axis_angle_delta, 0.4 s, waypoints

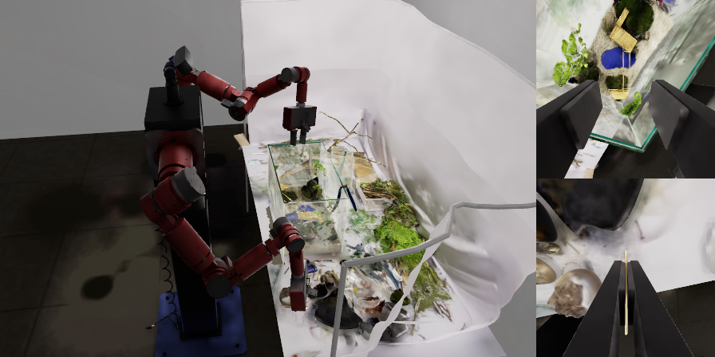R 373 -527 75, 11 -2 -99, -26 -97 -1, 1. L 477 122 326, -10 -28 -95, -82 -51 24, 44. Camera 119 -1553 1308, 11 82 -56, 99 -14 0

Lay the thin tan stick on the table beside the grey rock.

right position: -0.4 -0.3 -5.7; rotation: -0.12 0.95 -0.28 0.9; gripper: 0.0
left position: 0.0 0.0 0.0; rotation: -0.10 -0.42 0.90 0.2; gripper: 4.4
